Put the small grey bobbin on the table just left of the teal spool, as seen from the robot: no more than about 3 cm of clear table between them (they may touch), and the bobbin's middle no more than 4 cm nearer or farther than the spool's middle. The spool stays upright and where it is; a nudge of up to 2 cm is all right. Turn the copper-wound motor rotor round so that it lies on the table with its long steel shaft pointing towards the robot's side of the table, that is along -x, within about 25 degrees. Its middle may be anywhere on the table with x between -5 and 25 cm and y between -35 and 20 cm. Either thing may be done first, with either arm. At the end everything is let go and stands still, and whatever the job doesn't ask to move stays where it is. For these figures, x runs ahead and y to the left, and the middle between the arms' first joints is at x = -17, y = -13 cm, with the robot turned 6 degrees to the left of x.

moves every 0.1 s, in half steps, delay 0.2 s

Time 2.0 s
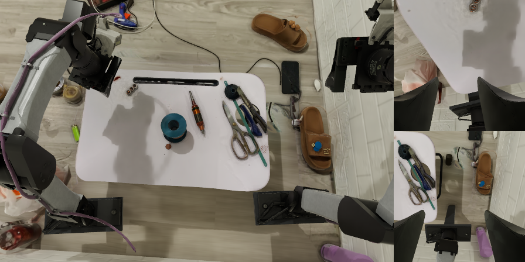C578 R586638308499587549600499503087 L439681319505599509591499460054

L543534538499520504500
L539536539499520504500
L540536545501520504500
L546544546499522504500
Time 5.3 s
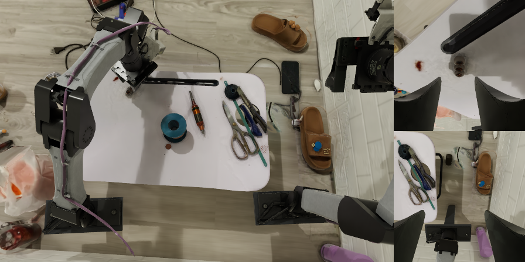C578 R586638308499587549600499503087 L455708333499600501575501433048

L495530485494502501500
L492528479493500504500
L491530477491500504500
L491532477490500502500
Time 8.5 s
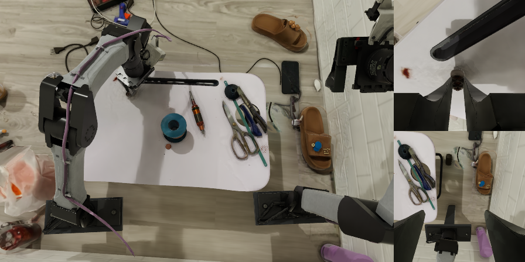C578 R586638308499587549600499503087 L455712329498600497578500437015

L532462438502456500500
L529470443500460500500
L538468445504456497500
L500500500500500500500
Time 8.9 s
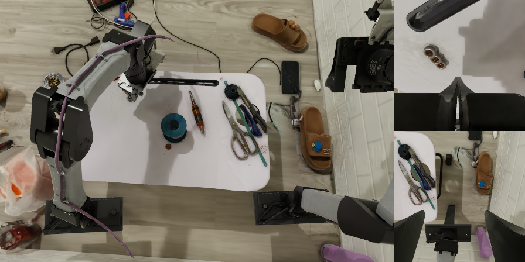C578 R586638308499587549600499503087 L459707320497600496587500451000

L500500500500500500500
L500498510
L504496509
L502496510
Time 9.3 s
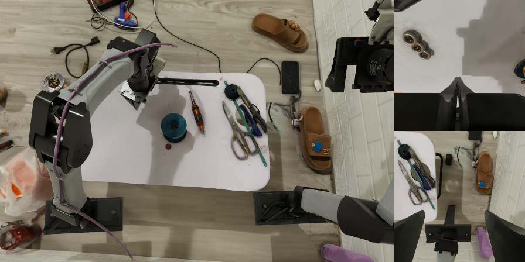C578 R586638308499587549600499503087 L461707315496600493590501456000

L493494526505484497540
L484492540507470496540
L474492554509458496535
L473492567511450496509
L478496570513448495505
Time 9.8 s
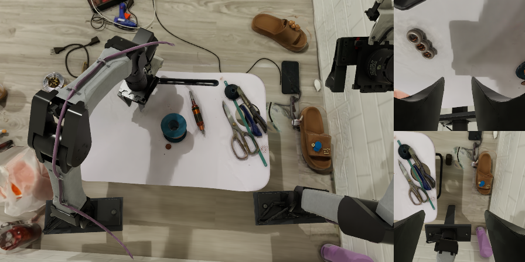C578 R586638308499587549600499503087 L458707317496600493593501463043

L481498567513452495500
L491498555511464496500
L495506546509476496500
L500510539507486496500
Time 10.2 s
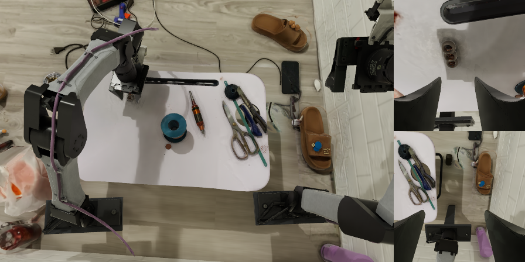C578 R586638308499587549600499503087 L454708323498600496598502482047

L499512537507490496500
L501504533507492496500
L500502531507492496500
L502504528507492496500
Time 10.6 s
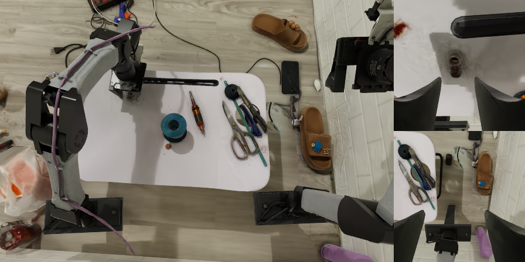C578 R586638308499587549600499503087 L453711325498600496599502487047

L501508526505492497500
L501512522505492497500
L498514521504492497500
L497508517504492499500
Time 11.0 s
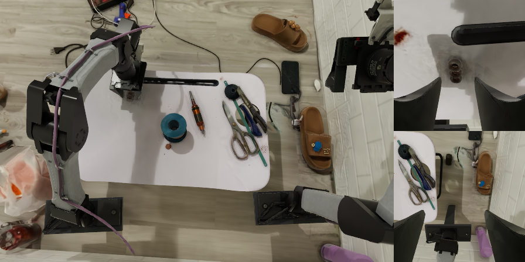C578 R586638308499587549600499503087 L453713326498600498599501487047

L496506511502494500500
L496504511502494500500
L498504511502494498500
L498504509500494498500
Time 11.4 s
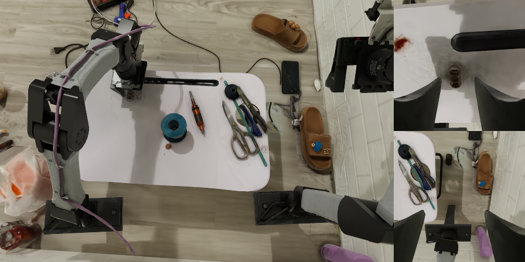C578 R586638308499587549600499503087 L453714327499600499599501488047

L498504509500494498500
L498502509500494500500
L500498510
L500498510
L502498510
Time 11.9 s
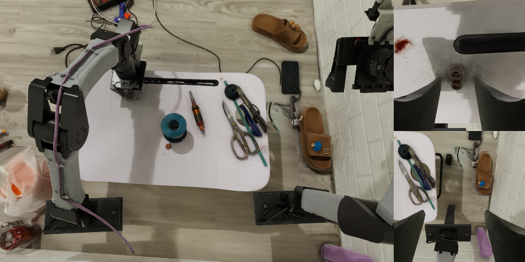C578 R586638308499587549600499503087 L453714327499600498599501489047

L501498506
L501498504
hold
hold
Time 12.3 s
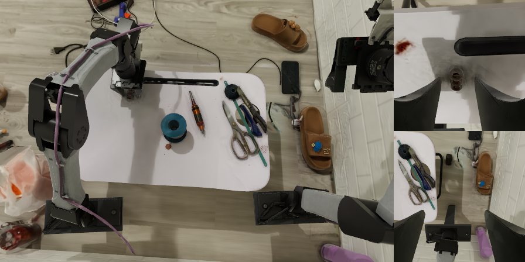C578 R586638308499587549600499503087 L453714328499600498600501491047

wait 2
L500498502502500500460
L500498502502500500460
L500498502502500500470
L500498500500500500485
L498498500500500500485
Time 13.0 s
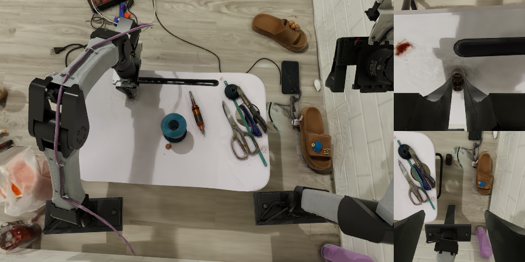C578 R586638308499587549600499503087 L453714328499600499600501491015

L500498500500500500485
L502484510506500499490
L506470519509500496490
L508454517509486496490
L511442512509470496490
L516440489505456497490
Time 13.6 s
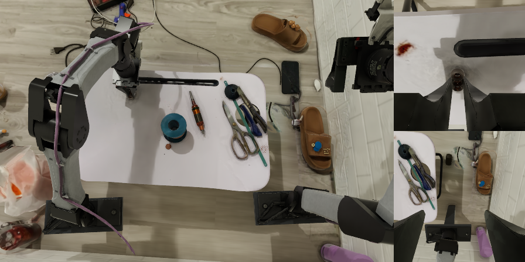C578 R586638308499587549600499503087 L453714329500600500600500491015

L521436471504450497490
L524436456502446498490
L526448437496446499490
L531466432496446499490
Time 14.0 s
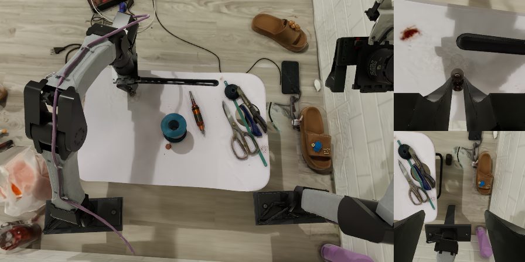C578 R586638308499587549600499503087 L455707328500600501599500515015

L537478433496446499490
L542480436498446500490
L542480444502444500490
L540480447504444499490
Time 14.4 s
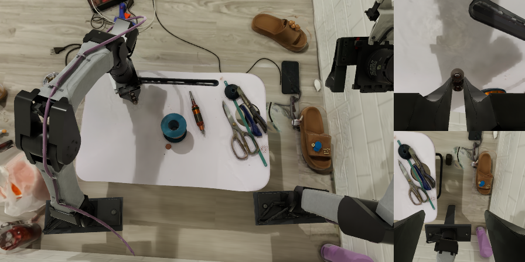C578 R586638308499587549600499503087 L457705320499600498592502538015

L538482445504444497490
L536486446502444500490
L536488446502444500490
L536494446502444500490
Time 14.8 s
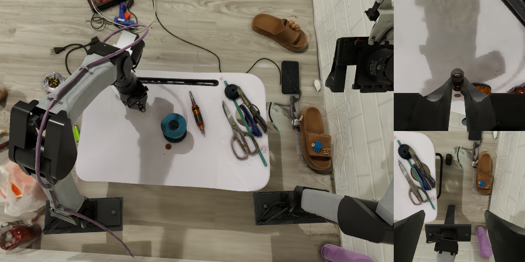C578 R586638308499587549600499503087 L463704313500600498579501562015

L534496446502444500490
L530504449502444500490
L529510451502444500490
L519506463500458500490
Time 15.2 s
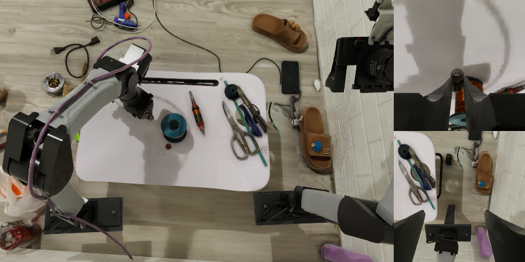C578 R586638308499587549600499503087 L468705306500600499559501581015

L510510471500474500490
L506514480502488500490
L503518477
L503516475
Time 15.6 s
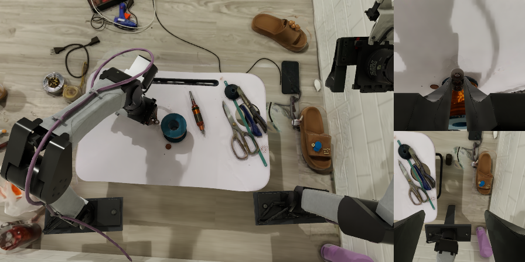C578 R586638308499587549600499503087 L471708303500600499541501591015

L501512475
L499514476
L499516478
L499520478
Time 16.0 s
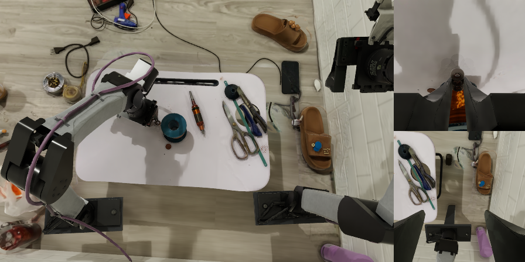C578 R586638308499587549600499503087 L471710303501600501539499592015

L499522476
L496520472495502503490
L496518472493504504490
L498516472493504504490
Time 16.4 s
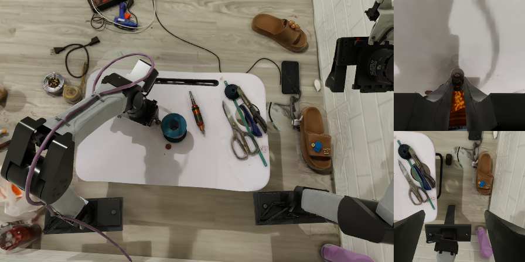C578 R586638308499587549600499503087 L472711303502600502539497592015

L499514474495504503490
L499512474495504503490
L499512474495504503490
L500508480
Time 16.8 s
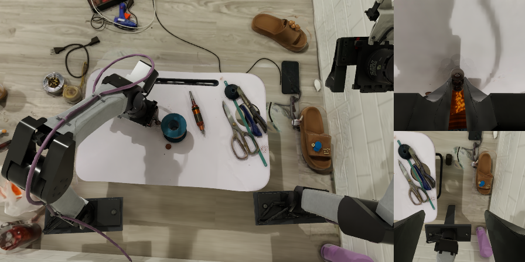C578 R586638308499587549600499503087 L472712302501600501539498592015

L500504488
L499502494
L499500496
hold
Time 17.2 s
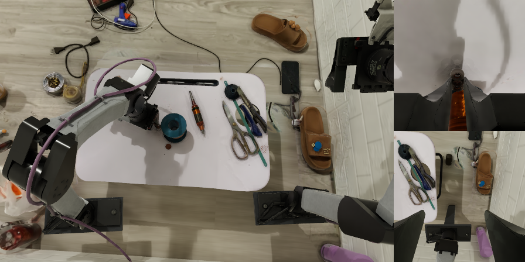C578 R586638308499587549600499503087 L472713300500600500541500591015

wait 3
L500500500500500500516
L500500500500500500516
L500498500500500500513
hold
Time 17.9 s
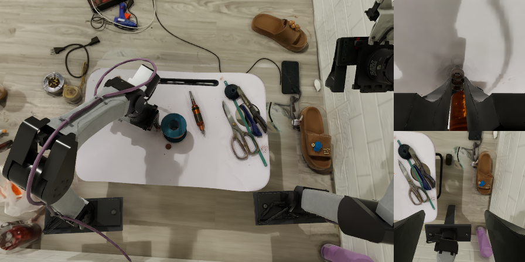C578 R586638308499587549600499503087 L472713300500600499541500591023

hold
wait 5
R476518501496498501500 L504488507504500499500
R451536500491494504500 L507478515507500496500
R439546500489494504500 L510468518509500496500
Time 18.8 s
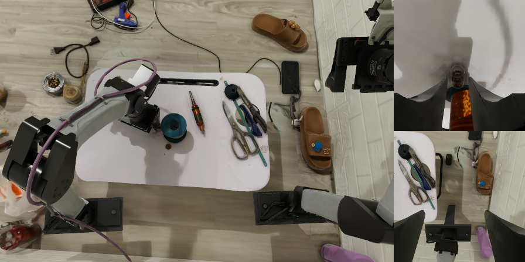C578 R586638308499587549600499503087 L472713300500600499541500591030

R434546499489496504493 L504454522509500496500
R434544499491496504493 L499440525511500496500
R432546498491496504500 L498430531513500493500
R455530499495500503500 L498442531513500493500
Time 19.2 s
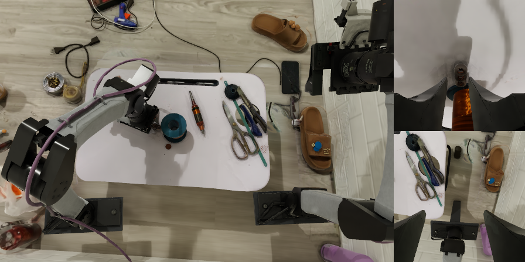C578 R576647308494591541600503509083 L471712299500600498541502591030

R453532500492500502492 L481442526513500495500
R445538503492498502492 L457438521512500498500
R433552502488496502495 L443428520512500500500
R453542501490498502500 L457442519512500500500
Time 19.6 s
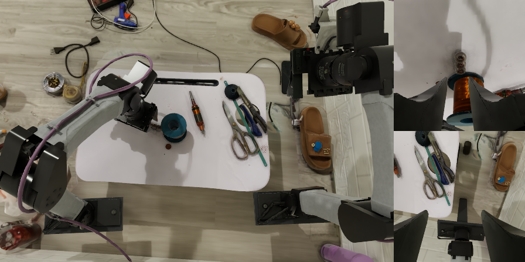C578 R567653308491593537599505512075 L470705299501600500541500591030

R453542501488500502492 L450448516513502501500
R445542503488498502493 L439446513513502501500
R433552504486496503500 L422438508513502503500
R449544502488498502500 L440452508511504504500
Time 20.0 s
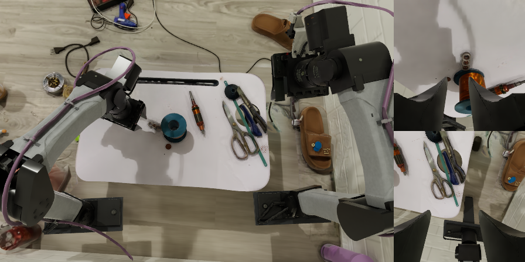C578 R558659308488594531599507515068 L462698299500600502540498592030

R449544500488498502492 L440456506511504504500
R439546500488496502492 L434456507511504504500
R426556499486492503495 L420444510515502505500
R446544497488496502500 L441454512515504503500
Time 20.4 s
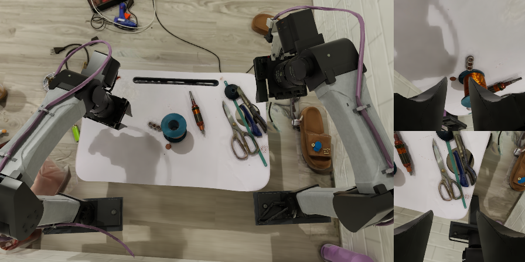C578 R548667308487596524598509517059 L451690299499600506539495592030

R448542496486496503492 L443454512515506505500
R440544498487496505493 L437452511513506505500
R424554499485492505500 L423440514515504505500
R442540498489494504500 L442446518517504503500
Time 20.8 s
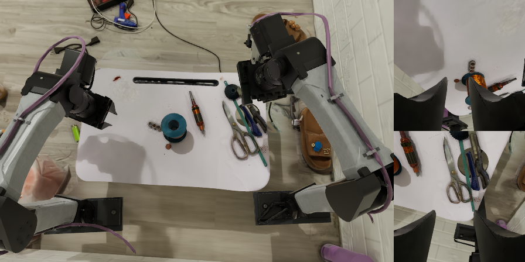C578 R541673308486597518598510519053 L444686298498600509539492592030

R442536498489496506492 L443444520519506504500
R435538503489496506492 L436442515517506505500
R421550502487492507495 L424432516519504504500
R437534503491494506500 L444442516517506503500
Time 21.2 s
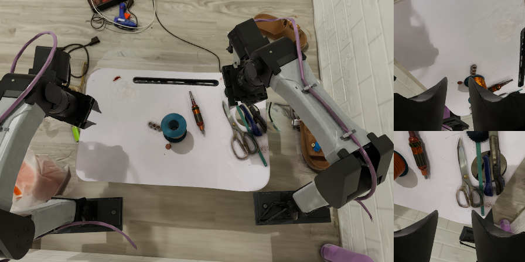C578 R532681307485598510597513522046 L434680298497599513539490591030

R436526507493494507500 L446442513517508503500
R431526512494494509500 L441442512517506503500
R423538512491494508500 L433436512519506502500
R438534505491494506500 L448444513517506503500
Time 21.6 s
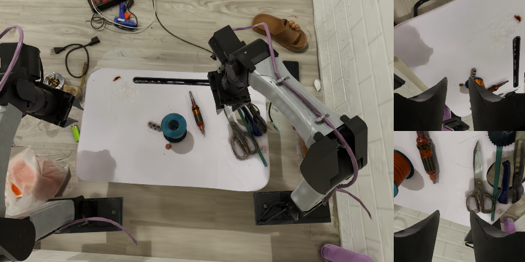C578 R524689307484599502596515524044 L424674299496599517539486591030

R452530506495496507500 L459450510515508503500
R461524510500496508500 L467456509513508501500
R467526509499496506500 L467458509513506501500
R472526504497496505500 L469462510513504501500
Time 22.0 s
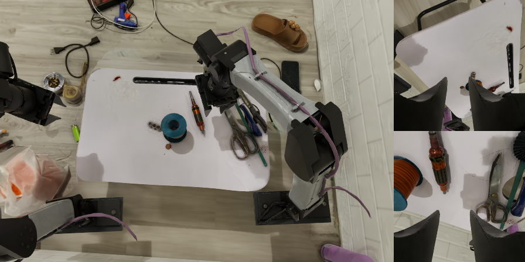C578 R516697307483598497595517526044 L416668299494598521540483590030

R476524501497496505500 L475466509513504501500
R478520502 L477468509510504500500
R480520500 L479470508510502500500
R481522498496496503500 L480470510510502500500
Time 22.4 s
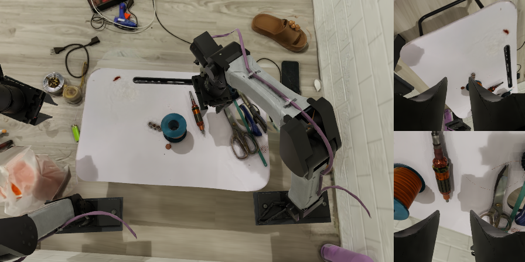C578 R514700308482598496595518526044 L413665299494597523540481589030

R483524495494496501500 L482472510508502500500
R485524495494496501500 L482472510509502502500
R485516497 L484478511509502502500
R485506499 L488482511508502500500
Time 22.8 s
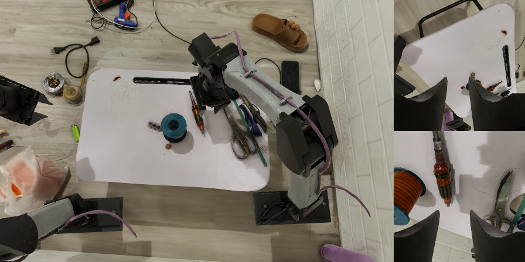C578 R513703308482598494595519526044 L411663299495597525541480589030

R485504499 L490482510506500501500
R485504499 L490482510506500501500
R485504499 L490482510506500501500
R488504500 L490484510506500501500
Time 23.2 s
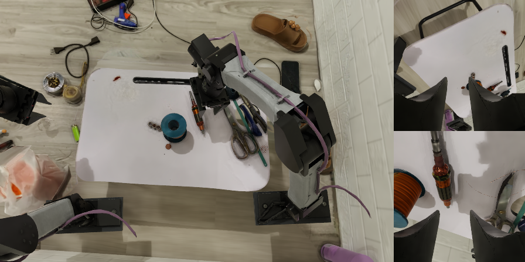C578 R513704308482598493595519526044 L410663299495597525541479589030

R492500502 L491488508
R495498505 L497494505
R495496505 L498498502
R497496505
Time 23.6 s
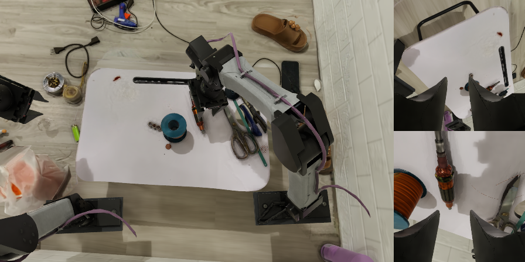C578 R512705307481598492594520527044 L409661300494596528541477588030

R498498502
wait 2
R481510496502496500500
R468520492502494500500
R469522490500494500500
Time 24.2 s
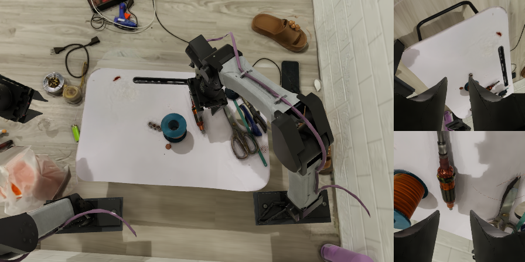C578 R511705307481598493594520527044 L409661301494596528541477588030

R486528493
R498528498
R502530498
R508526490495502495500
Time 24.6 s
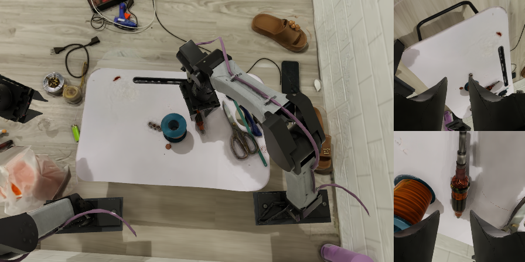C578 R506708307480598494592521532044 L409661301494596528541477588030

R511530485493502493500
R513532485493502493500
R513532485495502495500
R513528485495502495500
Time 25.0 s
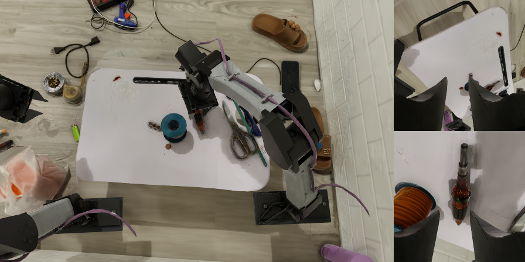C578 R505710308479598495592522532044 L409661301494596528541477588030

R516528480493502493500
R516532480493502493500
R516530480493502493500
R516526480493502493500
